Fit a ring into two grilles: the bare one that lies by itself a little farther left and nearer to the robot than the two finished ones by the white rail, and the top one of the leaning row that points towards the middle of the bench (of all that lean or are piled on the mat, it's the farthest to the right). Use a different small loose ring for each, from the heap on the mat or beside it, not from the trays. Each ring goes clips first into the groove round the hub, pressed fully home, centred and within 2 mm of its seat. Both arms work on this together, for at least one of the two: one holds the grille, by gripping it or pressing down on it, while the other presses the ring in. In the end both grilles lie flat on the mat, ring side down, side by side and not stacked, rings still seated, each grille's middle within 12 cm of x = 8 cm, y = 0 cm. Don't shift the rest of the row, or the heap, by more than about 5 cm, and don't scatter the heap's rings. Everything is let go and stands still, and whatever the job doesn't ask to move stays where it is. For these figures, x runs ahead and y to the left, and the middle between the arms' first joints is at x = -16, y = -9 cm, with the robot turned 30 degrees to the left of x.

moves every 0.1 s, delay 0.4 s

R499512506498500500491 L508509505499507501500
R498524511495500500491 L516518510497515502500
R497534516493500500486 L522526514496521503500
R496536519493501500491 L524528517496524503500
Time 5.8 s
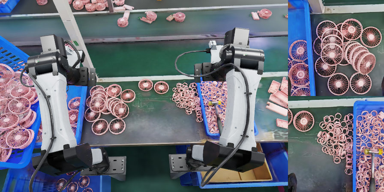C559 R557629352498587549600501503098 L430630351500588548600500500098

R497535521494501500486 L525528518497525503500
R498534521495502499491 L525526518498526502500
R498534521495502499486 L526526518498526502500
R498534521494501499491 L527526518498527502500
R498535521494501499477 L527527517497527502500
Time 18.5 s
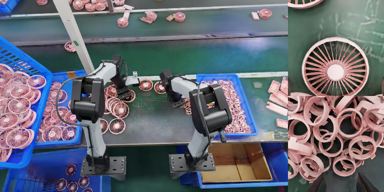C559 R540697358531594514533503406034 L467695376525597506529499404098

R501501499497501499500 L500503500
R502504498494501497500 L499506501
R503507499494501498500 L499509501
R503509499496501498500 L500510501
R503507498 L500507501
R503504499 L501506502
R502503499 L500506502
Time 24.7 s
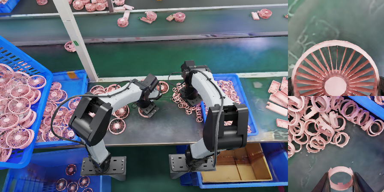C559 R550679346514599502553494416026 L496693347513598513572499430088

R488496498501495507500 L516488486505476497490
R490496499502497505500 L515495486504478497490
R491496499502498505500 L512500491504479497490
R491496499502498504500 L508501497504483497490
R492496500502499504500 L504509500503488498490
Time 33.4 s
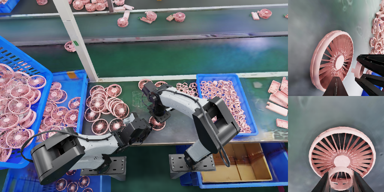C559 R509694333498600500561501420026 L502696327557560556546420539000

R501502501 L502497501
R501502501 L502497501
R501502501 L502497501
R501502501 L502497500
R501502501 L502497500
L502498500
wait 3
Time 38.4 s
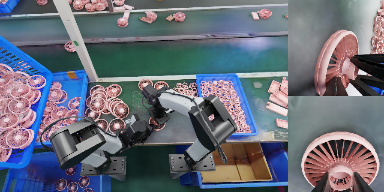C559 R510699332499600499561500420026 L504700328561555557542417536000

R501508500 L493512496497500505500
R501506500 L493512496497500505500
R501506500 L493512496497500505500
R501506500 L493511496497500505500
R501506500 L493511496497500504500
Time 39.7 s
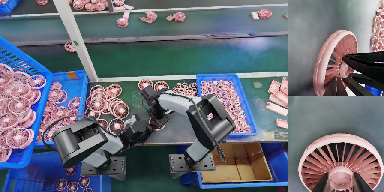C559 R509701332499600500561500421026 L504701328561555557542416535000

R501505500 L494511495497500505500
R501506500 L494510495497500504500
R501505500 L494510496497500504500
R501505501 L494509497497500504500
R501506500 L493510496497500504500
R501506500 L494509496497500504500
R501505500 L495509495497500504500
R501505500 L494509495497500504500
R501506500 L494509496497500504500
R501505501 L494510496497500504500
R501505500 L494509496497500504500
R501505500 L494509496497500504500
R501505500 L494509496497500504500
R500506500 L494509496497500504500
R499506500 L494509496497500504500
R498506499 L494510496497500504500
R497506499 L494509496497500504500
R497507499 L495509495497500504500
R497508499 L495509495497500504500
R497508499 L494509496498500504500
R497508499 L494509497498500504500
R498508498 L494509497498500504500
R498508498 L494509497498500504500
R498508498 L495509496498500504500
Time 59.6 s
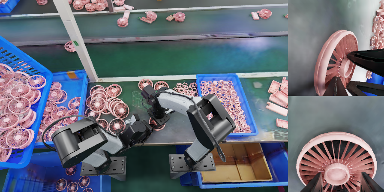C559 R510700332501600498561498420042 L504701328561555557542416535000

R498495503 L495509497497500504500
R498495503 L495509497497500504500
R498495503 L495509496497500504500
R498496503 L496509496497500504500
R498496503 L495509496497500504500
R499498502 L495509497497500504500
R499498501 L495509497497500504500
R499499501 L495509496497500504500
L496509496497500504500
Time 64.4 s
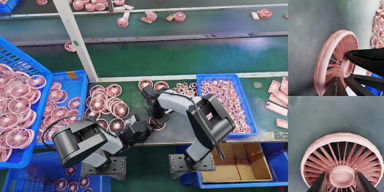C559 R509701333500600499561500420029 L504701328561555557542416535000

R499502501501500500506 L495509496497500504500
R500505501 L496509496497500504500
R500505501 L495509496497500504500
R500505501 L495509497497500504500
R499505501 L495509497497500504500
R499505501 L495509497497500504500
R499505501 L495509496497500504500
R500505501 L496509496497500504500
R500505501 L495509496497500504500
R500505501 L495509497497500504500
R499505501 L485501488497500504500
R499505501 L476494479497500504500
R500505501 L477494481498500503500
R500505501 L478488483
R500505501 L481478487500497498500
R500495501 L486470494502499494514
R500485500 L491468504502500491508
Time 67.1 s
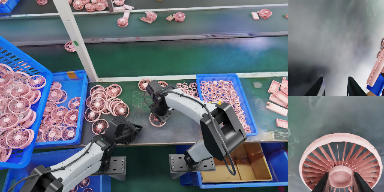C559 R510691334490599507562512422026 L486698323563564545544423547028

R489472528523490522500 L520435539519513479508
R487471529525489523500 L519436537520514479513
R486470529525488523500 L518436536521513479509
R486469529526488523500 L517437535520513480513
R485466530527488523500 L515439534520513481509
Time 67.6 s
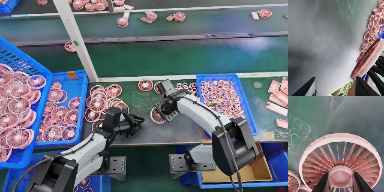C559 R512688338472594519563532429026 L489692329575554537537418545044

R485464530529487523500 L513439535520513482513
R485461529529487524500 L511442534520513482509
R486459529530487524500 L510443532519513483513
R486457529531487524500 L509445531519512483509
R487457528531487523500 L509445530518512483523
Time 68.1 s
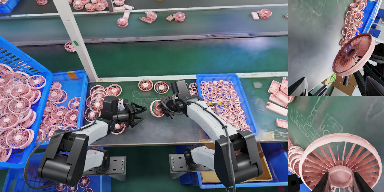C559 R511684345449580532556559442026 L492683339586540531526412541065

R488458526531487523500 L508447530518512484519
R489458525531487522500 L506447530517512484510
R490456524532487522500 L505447529517511484500
R490453524532488523500 L504457521516510487500
R492452522532488522500 L503466514515508489500
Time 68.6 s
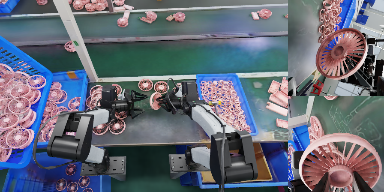C559 R510678352427555542540583461026 L493675348594526523516408535092

R493455515528490517500 L502470508515506492500
R495459511526491512500 L501476507515504494500
R495463507524493509500 L501479505516503495500
R497471505520494508500 L500483505515503496500
R498477502516495506500 L500484504513502496500
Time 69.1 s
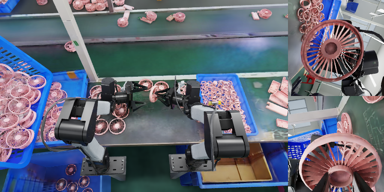C559 R508673360413523543517597483026 L495670355598513515507406533097

R498480501514496504500 L500482504513502496500
R498483500513497502500 L500480504513502496500
R499489499511498501500 L500479505513502496500
R499493499510498500500 L500479504513502496500
R499491499509498500500 L500480504512502497500
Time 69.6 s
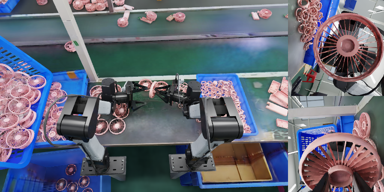C559 R507669363409510541508599494026 L495671355598511515506405531097

R499488500510498500500 L500480504512502497500
R499487500510498500500 L500480504512502497500
R499487500509498500500 L500480504512502497500
R499488500509499500500 L500480504512502497500
R499487499508499500500 L500480504512502497500
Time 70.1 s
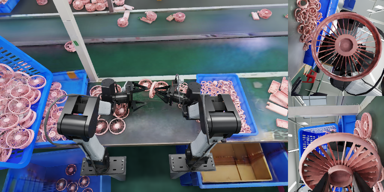C559 R507670363409508541507600497026 L495671355598511515506405530097

R499487499508499500500 L500480504512502497500
R499487500508499500500 L500480504512502497500
R499487500508499500500 L500480505512502497500
R499487500508499500500 L500481505511501497500
R499487500508499500500 L500484505510501498500
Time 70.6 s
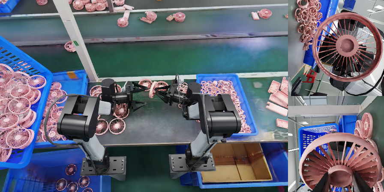C559 R507670362409508541507600498026 L495670355598511515506405530097

R499487500508499500500 L500486505508500498500
R499488500508499500500 L500488505507500499500
R499489500507499500500 L500488505507500499500
R499492500505499500500 L500488505507500499500
R499494500503499500500 L500489505507500499500
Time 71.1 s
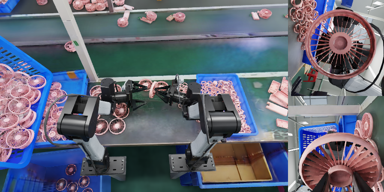C559 R507669362409507541507600498026 L495669355599509513505404526097

R499495499 L500489504507500499500
R499495500 L500489504507500499500
R500495500 L500489505507500499500
R500495500 L500489505507500499500
R499495500 L500489505507500499500
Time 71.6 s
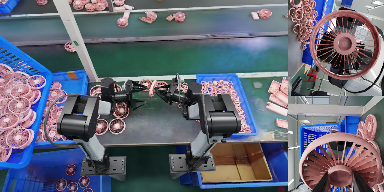C559 R506668363409505541507600503026 L495668355599508513505403525097

R499495500 L500489505507500499500
R500495500 L500489505507500499500
R500495500 L500490504506500499500
R500495500 L501493502505500499500
R500495500 L500495501503500500500
R500495500 L500497500
R500495500 L500497500
R500495500 L500498500
R500496501 L500498500
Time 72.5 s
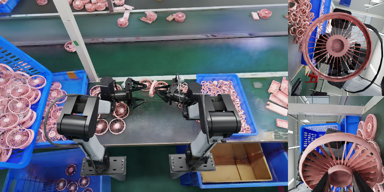C559 R506668362409505540507600503026 L495666357599507513504402521097

R500498501 L500497500
L500497500
L500497500
L506498495
L511498492
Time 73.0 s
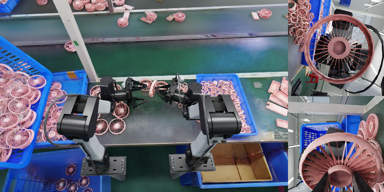C559 R506667362408505540507600504026 L495666357599507513504402521097

L513499490
L514501492
L511503496
L510503499499497499500
L508504502499497500500
L507506505498497500500
L507509508497497500500
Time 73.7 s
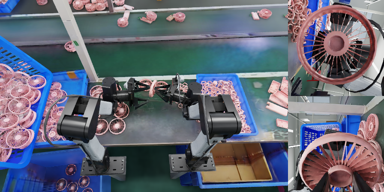C559 R506667362408505540507600504026 L498665355599507511505402519097

L506509508497497500500
L505507507497497500500
L504504505498497500500
L504503504
L503504504
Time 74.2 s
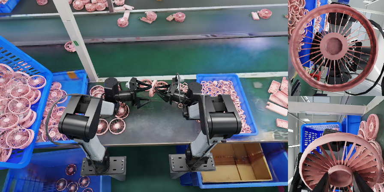C559 R506667362408505540507600505026 L500665355599506512504402518097

L503504504
L503504504
L503504504
L503505504
L503505503
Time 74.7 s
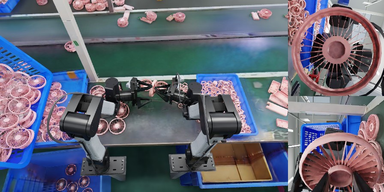C559 R506666362408505540507600505026 L501665356599506513503402518097

L502504503
L502503502
L501504502
L501503502
L502503502
L502503502
L501504502
L501504502
L502503502
L502504502
L501504502
L501504502
L501504502
L502504502
L502504502
L501503501
L501502501
L501502501
L503501506
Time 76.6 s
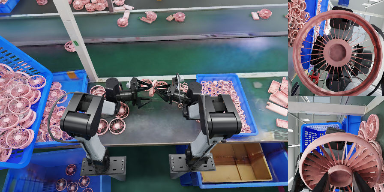C559 R506666362408505540507600505026 L501666356599506514503402519097

L506500510500500501500
L508501514
L508505513
L506509510
L505508508
L505507508
L505507508
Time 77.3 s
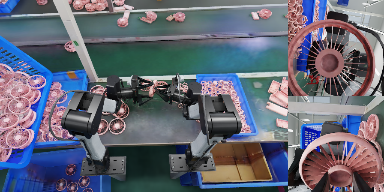C559 R506666362408505540507600505026 L503664359599506514503402518097

L504507508
L503507505498499501482
L502506503498499501482
L502504501499499501490
L502503501499499501492
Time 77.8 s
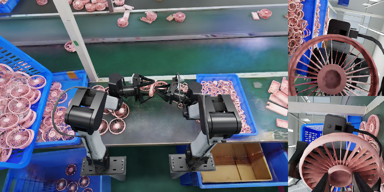C559 R506666363408504540507600505026 L504666363599506513503402518098

L502503501499499501492
L502503501500499501492
R498501500 L502503501
R497501500 L502503501
R498501501 L502503501
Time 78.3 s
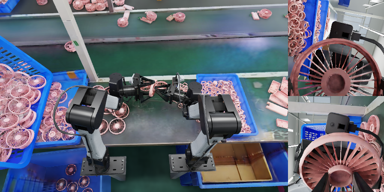C559 R506666363409504540507600505026 L504666364599506514504402519089

L502503501
L501502500
L501502500
L501502500
L501502500
L501502500
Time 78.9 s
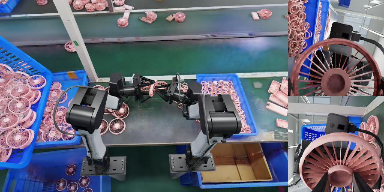C559 R506666363409505541507600505026 L504667364599507514504402519089

hold
hold
hold
hold
hold
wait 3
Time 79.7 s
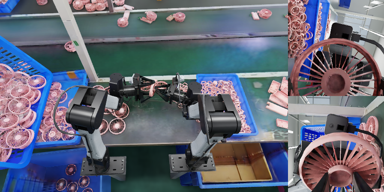C559 R506667363409505541507600505026 L504667364599507515504402519089

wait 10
R499499499501499500519
R499499499501499500519
R500499500501500500512
hold
hold
hold
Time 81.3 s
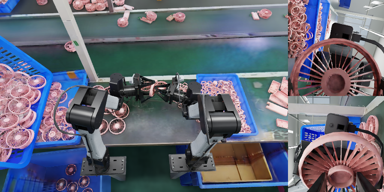C559 R506667363409505540507600504038 L505667364599507515504402519089

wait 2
R515499494
R528498488
R527499487
R529499485500500498500 L499504501503499507490
R526501484499498495500 L499509502507499514490
R523503487498498490500 L500511503511498521490
R520504493498498487500 L500508504515498524490
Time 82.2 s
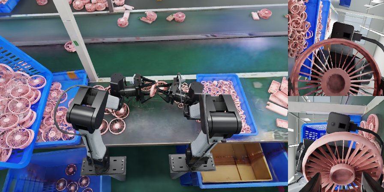C559 R512666362409504541507600506044 L506667363599507513505402519089

R515509495497498484500 L499513502516498526490
R514516492494498483500 L497519500514497528490
R515519490492499482500 L495522500514497529490
R516517490493499481500 L494520501514497529490
R516517489493499480500 L494515504516497529490
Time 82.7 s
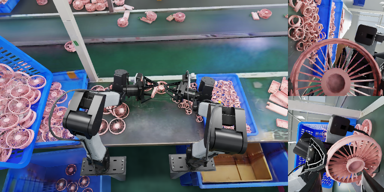C559 R518662362409512539518597513044 L507670363596525513524403509089

R516520488492500481500 L493512506517497529490
R516520488491500481500 L493511507518497528490
R517517489492500481500 L492509508518497528490
R518515492493500480500 L491509509518496528490
R519514492494500480500 L491507510518496528490
